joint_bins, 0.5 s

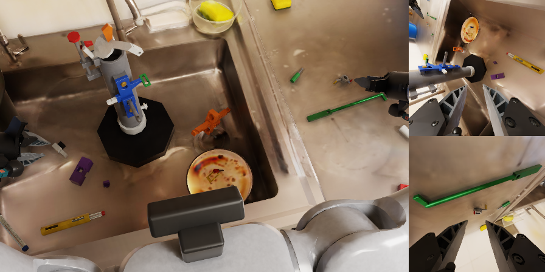R joints 48 -15 -97 -70 -64 -10 -43, 436 -502 201, 66 39 -64, -12 90 43, 34. L joints -66 -62 117 -111 0 -41 26, 368 280 290, 28 -54 -79, -52 61 -60, 29. Camera -71 19 1115, 43 -9 -90, -21 -98 0

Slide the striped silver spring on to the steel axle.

35 104 189 156 154 145 112 101 128 128 128 128 128 128 128 90
